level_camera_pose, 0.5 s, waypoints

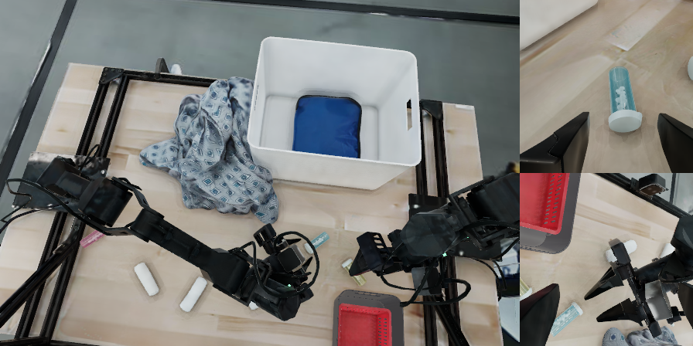R 208 655 63, -55 77 -33, -80 -60 -6, 77. L 112 823 123, 70 54 47, 52 7 -85, 44. Camera 873, 1 93 36, 100 -2 0
R552664266445577467420440494077 L528706281570554547552507415044

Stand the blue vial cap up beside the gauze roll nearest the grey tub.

R552664266445577467420440494078 L538714286570550551558503419045
